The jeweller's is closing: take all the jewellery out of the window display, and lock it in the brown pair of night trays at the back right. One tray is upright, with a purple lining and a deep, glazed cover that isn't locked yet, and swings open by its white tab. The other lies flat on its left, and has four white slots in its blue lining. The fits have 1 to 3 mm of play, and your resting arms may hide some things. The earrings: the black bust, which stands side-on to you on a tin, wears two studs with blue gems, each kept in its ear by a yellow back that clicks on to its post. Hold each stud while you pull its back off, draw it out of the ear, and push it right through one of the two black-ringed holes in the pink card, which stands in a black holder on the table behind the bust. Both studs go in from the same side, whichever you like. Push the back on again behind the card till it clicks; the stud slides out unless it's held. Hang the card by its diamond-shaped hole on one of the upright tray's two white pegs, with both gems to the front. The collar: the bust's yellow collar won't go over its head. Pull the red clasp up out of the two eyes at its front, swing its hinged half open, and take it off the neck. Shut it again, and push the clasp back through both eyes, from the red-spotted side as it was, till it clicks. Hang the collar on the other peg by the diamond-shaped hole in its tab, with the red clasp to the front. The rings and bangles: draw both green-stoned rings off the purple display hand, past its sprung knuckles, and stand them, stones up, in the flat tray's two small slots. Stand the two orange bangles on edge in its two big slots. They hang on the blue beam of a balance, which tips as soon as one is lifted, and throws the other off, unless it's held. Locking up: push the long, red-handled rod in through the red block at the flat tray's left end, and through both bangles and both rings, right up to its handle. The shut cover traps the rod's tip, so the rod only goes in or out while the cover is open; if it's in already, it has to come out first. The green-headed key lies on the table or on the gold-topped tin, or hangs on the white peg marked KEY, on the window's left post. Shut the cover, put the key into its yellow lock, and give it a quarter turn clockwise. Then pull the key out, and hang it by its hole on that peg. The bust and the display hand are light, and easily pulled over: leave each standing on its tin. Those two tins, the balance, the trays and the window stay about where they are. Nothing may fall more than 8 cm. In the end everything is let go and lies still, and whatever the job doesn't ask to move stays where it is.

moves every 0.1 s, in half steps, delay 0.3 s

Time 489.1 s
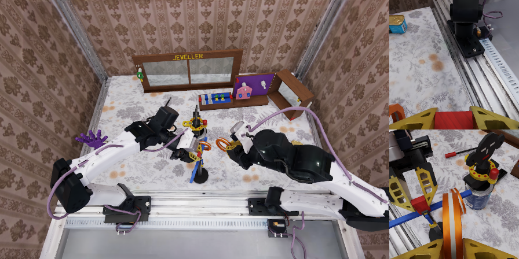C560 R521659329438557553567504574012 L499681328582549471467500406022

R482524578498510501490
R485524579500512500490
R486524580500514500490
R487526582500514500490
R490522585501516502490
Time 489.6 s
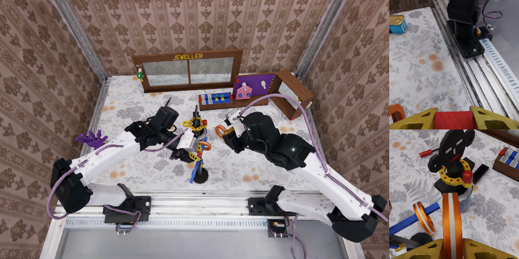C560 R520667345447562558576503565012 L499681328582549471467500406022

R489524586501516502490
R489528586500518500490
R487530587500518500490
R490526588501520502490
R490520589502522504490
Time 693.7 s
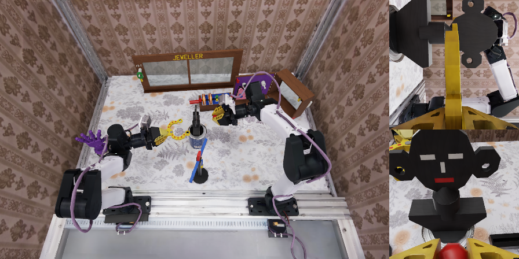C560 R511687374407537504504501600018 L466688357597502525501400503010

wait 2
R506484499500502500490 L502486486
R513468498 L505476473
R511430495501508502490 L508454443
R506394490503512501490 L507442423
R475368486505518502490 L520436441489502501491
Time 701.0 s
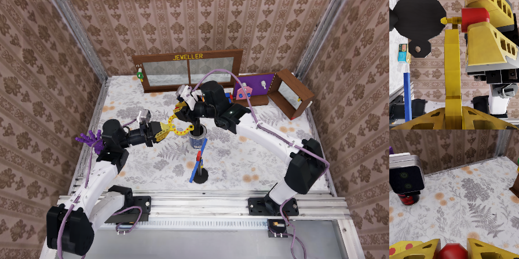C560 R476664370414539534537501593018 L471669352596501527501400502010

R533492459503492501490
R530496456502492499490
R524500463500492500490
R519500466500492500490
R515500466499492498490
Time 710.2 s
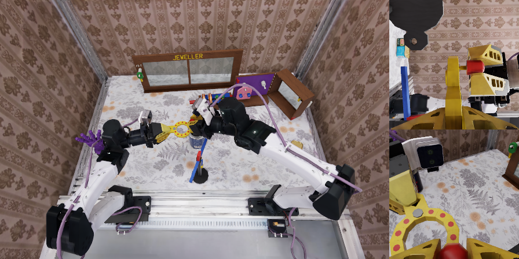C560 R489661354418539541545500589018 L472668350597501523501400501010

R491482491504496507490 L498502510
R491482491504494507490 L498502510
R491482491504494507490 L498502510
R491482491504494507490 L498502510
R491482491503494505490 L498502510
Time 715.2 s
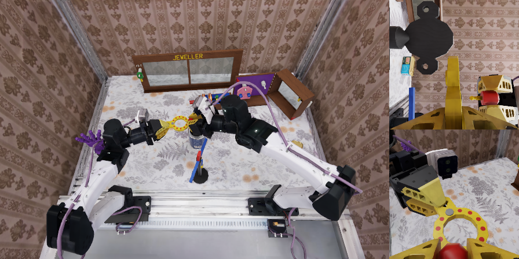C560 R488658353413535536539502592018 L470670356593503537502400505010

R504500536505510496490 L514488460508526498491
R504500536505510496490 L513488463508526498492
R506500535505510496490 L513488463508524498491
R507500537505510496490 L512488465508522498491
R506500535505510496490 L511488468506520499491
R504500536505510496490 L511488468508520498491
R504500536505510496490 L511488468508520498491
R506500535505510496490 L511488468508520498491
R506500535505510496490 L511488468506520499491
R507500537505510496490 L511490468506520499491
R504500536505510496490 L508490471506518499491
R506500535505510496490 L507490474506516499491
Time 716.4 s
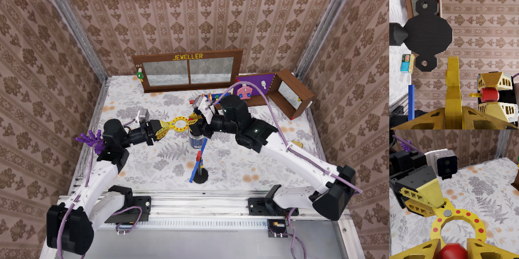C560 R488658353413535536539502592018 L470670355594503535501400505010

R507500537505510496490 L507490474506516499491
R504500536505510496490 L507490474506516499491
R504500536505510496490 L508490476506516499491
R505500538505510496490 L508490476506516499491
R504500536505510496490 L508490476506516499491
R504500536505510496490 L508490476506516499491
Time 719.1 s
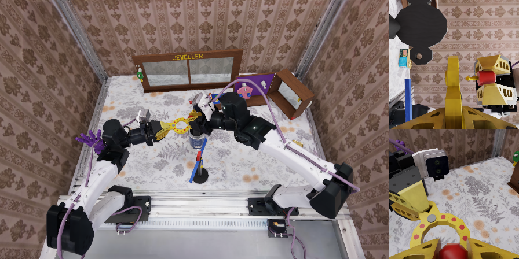C560 R488658356414535537541502591018 L471669353595501531501400502010

R504500507 L504498485500508500491
R504500507 L503498487500508500491
R502500508 L503498492
R504500507 L503500492
R504500507 L502500495
R504500507 L502500495
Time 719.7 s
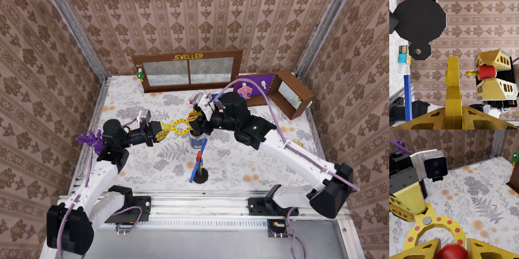C560 R488658356414535538541502591018 L471669352596501528501400502010

R504500507 L502498495
R502500508 L502498495
R502500508 L502498495
R501500506 L502500495
R503500505 L502500495
R503498505 L501500497
R503498505
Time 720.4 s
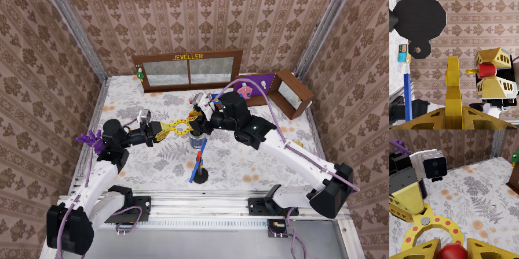C560 R488658356414536538541502591018 L471669352596501527501400502010

R501500502
R498500496
R497500490
R500502487
R499502485
R502502481
R503504479
R505504478
R506506479
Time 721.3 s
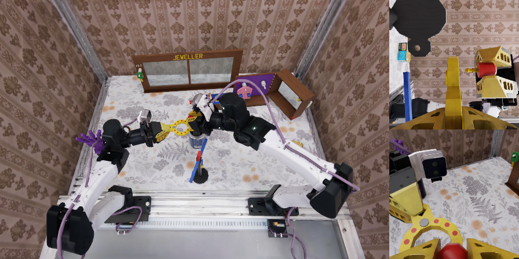C560 R487658356415536539542500591018 L471669351596501526501400502010

R506510481
R506512486
R506512486
R505512488
R505512488
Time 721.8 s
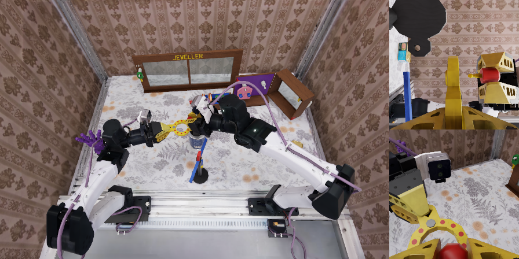C560 R487657354415535539541499591018 L471669351596501526501400502010

R505512488
R505510488
R505510488
R505506491
R504506494
R504506494
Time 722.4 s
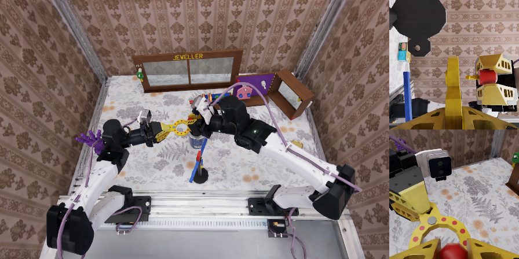C560 R487658353415536539542499591018 L471669351596501526501400502010

R502504495
R503502496
R503502496
hold
hold
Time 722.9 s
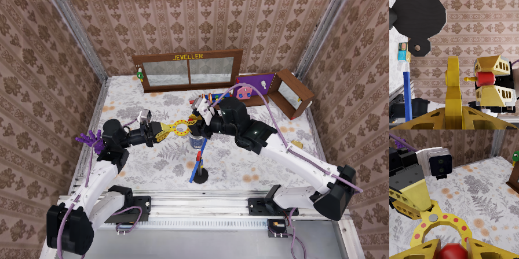C560 R488658353415536539542500591018 L471669351596501526501400502010

hold
hold
hold
hold
R498500501502504499490
R499502503505508496490
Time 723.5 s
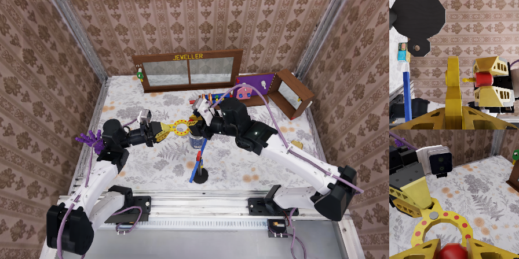C560 R488659352415536539542500591018 L471669351596501526501400501010

R498502505506512495490
R503502510508514494490
R503502512505512496490
R505502511503508496490
R504500507501506497490
R502500504
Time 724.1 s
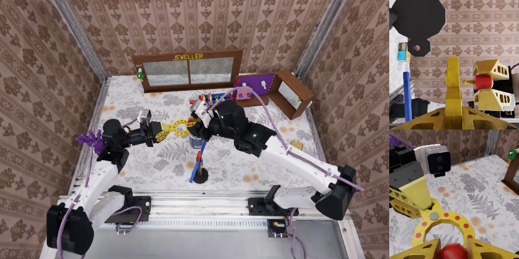C560 R487659352418537544546497589018 L471669351596501526501400502010

hold
R502500504503506496490
R501500506506512495490
R501500506506510495490
R504498507505508497490
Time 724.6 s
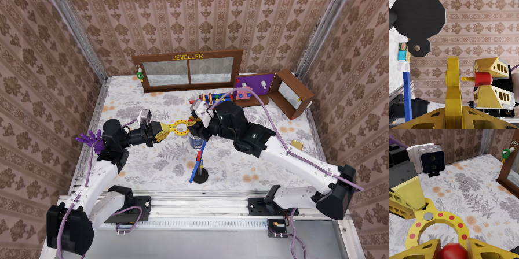C560 R488659353420537547549496587018 L471669351596501526501400502010

R504498509504506498490
R504498507
R502498504
hold
hold
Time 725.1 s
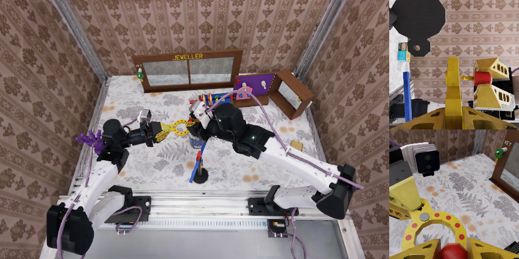C560 R488659353423537551553493585018 L471669351596501526501400502010

R502498504 L500498500
R504498505500498500490
R506496504497494504490 L498496501
R507496501495490504490 L498496501499498498491
R508494498495486504490 L500496500
R507496492494482505490 L500496500
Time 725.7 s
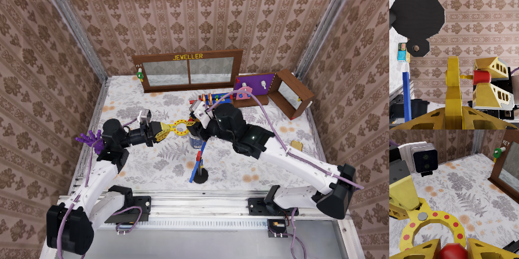C560 R488659354423537552553492584018 L471668351596501526501400501010

R505498488494480505490 L500496500
R505498487492478506490 L498494501
R504502485493476504490 L498494501
R504504485493476504490 L498494501
R503504483493476504490 L499496498
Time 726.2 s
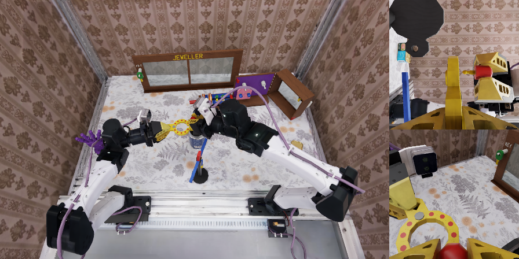C560 R490657355419535547549497587018 L471668351596501526501400501010

R505502482493476504490 L499496498
R505502482493476504490 L499496498
R505502482493476504490 L497496499
R505500482494476505490 L497496499
R505500482494476505490 L499496498
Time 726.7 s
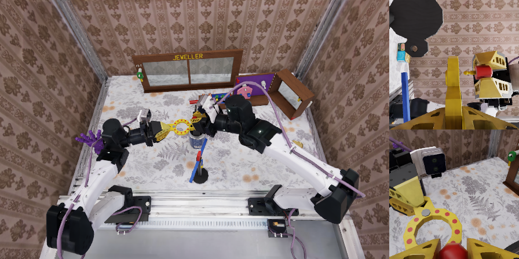C560 R491657354415534539542502591018 L471668351596501526501400501010

R505500482494474505490 L499496498
R505500482494474505490 L499496498
R505502482494474505490 L499496498
R505502482493476504490 L499496498
R503504483493478504490 L499496498
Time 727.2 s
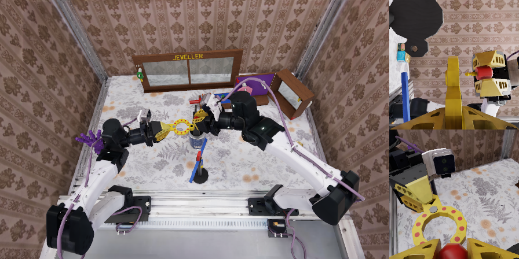C560 R493656354410532530534507594018 L471668351596501526501400501010

R502506486494480501490
R499506489496484500490 L499496498
R498508492496488500490
R497506495496490500490
R498506496497492499490
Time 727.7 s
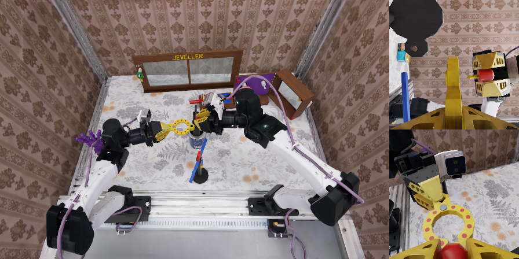C560 R494655352407530521526510596018 L471668351596501526501400501010

R499506498497492499490
R499508498497492499490
R499506498497492499490
R499508498497492499490
R499508498497492499490
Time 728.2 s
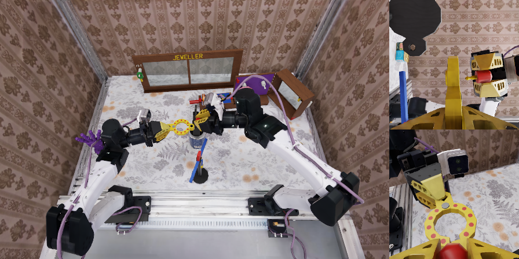C560 R494655351407530520524511596018 L471667351596501526500400502010

R499508498497494499490
R498508501497494499490
R498508501497494499490
R498508501497494499490
R498508501497494499490
R498508501497494499490
R498508501497494499490
R498506501
hold
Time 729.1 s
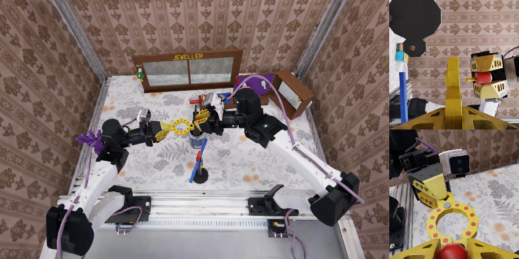C560 R494655351406530520524511597018 L471667351596501527500400502010

hold
hold
hold
hold
hold
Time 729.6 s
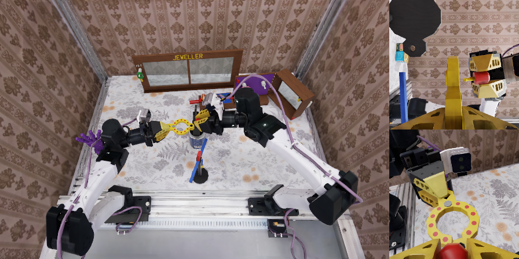C560 R494656351406530518522512597018 L471667351596501527500400502010

hold
R500496500
R500494500
R500494500
R500492500 L502504499
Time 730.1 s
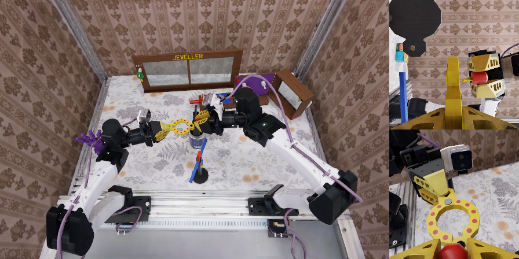C560 R494657351406531517521513597018 L471667351596501527500400502010

R500488500502498504490 L503506496500502500491
R502484499 L503508496
R502482499501496506490 L503512496501502502491
R500482500501498506490 L503512496
R498486501 L503512496
R497488499 L503512496
R498488501 L503512496
R498488501 L503512496
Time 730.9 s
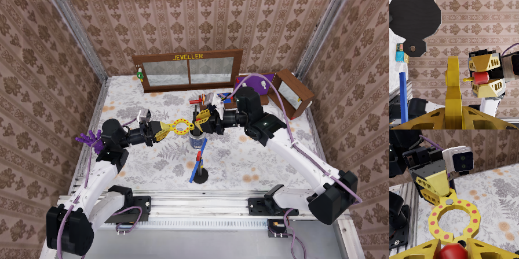C560 R494656351406530515520513597018 L471667351596501527500400502010

R498488501 L503508496
R498488501 L502504499
R498488501
R498488501
R498488501
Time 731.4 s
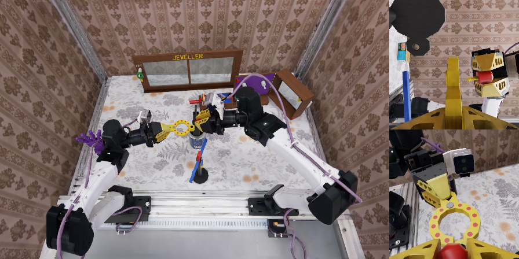C560 R494656351406530515520513597018 L472669351596501526501400501010

R498490501
R498492501
R500494500
R500496500
R500496500
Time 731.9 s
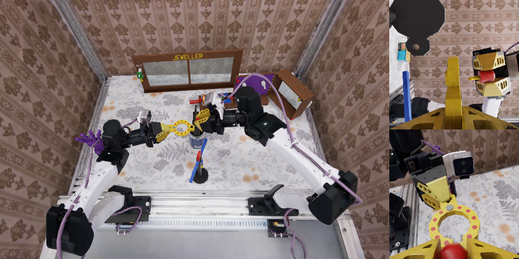C560 R494656351405529515520513597018 L472669351596501526501400501010

R500496500
R499496498
hold
hold
R500496500
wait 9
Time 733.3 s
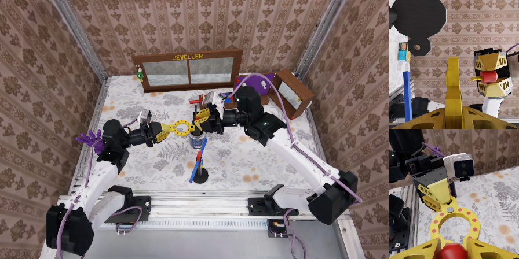C560 R494655351405528515520513597018 L472669351596501526501400502010

R496500497
R494502496502502499490
R490504498505506496490
R488508503505510493490
R486512507506516490490
R488512512506520490490
R490514516508522489490
R491514518508526489490
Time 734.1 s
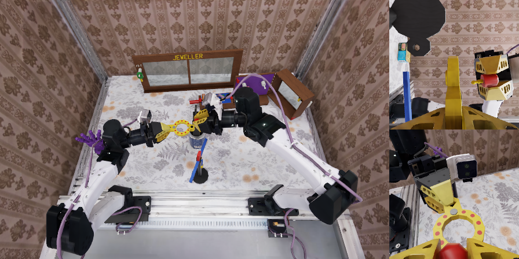C560 R492655350405528516520512597018 L472669351596501526501400501010

R492514520509530487490
R492514520511532486490
R494512521513536485490
R495512522515540486490
R501508524514538487490
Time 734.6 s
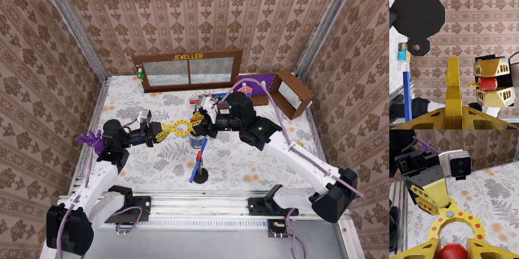C560 R489657350409533525528506596018 L472669351596501526501400501010

R505506524513534489490
R511504526508526494490
R511502522505520496490
R511502517503514496490
R508502512504512498490
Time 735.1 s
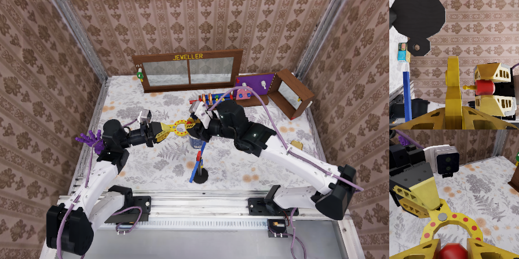C560 R486659351417537541543496590018 L472669351596501526501400501010

R504502509504510498490
R504502509502508499490
R504500507502508499490
R504502507502506499490
R504500507502506499490
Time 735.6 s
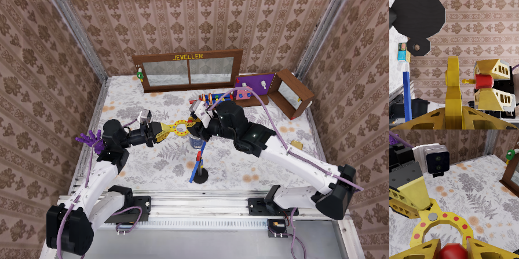C560 R487659352418537544546495589018 L472669351596501526501400501010

R504502507502506499490
R504500507502506499490
R504500507502506499490
R504502507502506499490
R504502507502506499490
R504500507502506499490
R504500507502506499490
R504502507502506499490
R504500507502506499490
R504502507502506499490
R504500507502506499490
R504502507502506499490
R504500507502506499490
R504500507502506499490
R504500507502506499490
R504502507502506499490
R507504510505512496490
R508506512505516493490
R507504510506514495490
R507504510505510496490
R507504510503508496490
R505504506501506497490
R505504506501506497490
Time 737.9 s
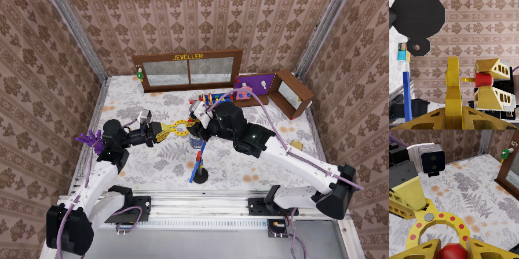C560 R487659353421538548549493587018 L472669351596501526501400501010

R505504506501506497490
R505504506501506497490
R505504506501506497490
R504504505501506497490
R504504505
R503504501
hold
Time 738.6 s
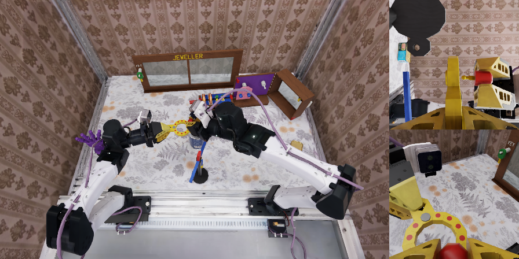C560 R488659354422538550551492586018 L472669351596501526501400501010

hold
hold
hold
hold
hold
hold
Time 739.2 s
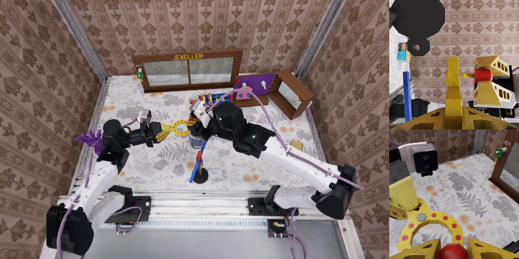C560 R488659354422538551552492585018 L472669351596501526501400501010

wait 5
R498504496
R497504495
R497504495
R501504497
R502504499
R503504501
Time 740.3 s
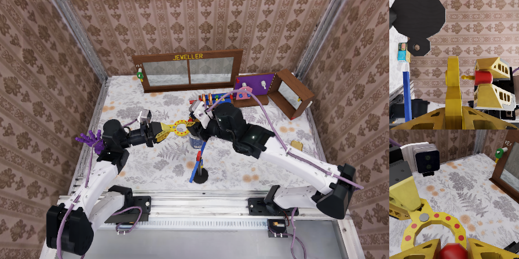C560 R487659353422538550552492585018 L472669351596501526501400501010

R503504501
R503504501
R502504499
R502504499
R503504501
R502504499
R502504499
R502504499
R502504499
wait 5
R503502501
R506502504498498501490 L500498500
R507502501496492502490 L500496500
R508500498493486504490 L500494500
R509500496492482506490 L500492500499500498491
R506498490490478507490 L500492500
R504498485490474507490 L500490500
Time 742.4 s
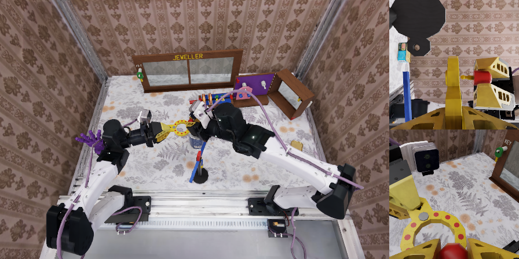C560 R488659354423538550552493585018 L472669351596501526501400501010

R504500480490472507490 L500490500
R504498480490472507490 L500490500
R503496479493470508490 L500490500
R503496479493470508490 L500490500
R503496479493470508490 L500490500
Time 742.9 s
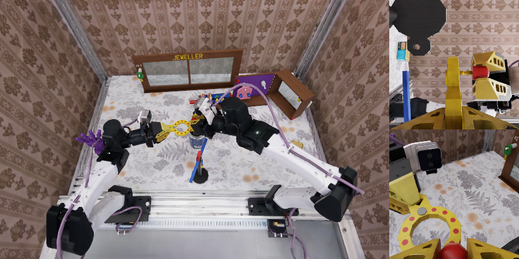C560 R490659354418538542546500589018 L472669351596501526500400503010

R501498479495474507490 L500490500
R499498480495478504490 L500490500
R497500484497482504490 L500490500
R498500487499486503490 L500492500
R498500492501488502490 L499494498
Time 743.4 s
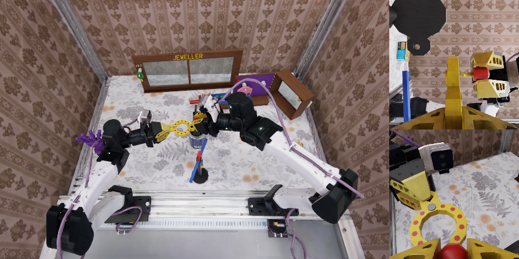C560 R492659353412536531536507593018 L472669351596501526500400503010

R499502494500490500490 L499496498
R499502494502492499490
R500502496502492499490
R498502496502492499490
R498500496503492501490
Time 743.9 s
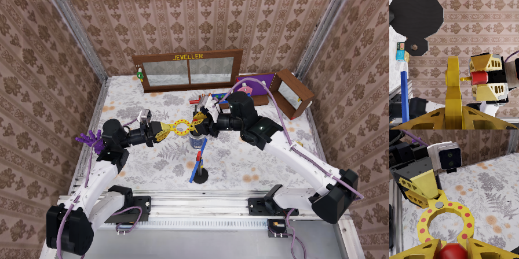C560 R492658352411536527532508594018 L472668351596501526500400502010

R498500496501492502490
R498500496501492502490
R498500496501492502490
R498500496501492502490
R499500498503494501490
R499502498502494499490
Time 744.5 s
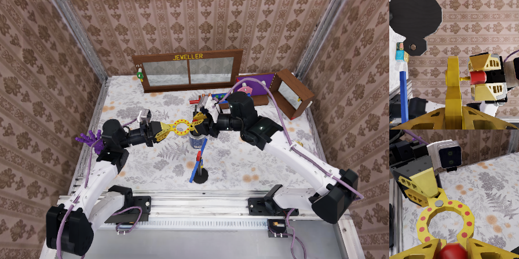C560 R492659352411536527532508594018 L472668351596500526500400502010

hold
hold
R499498498501494502490 L500504500
R499494498500492504490 L499506503
R499492498500492504490 L497508504
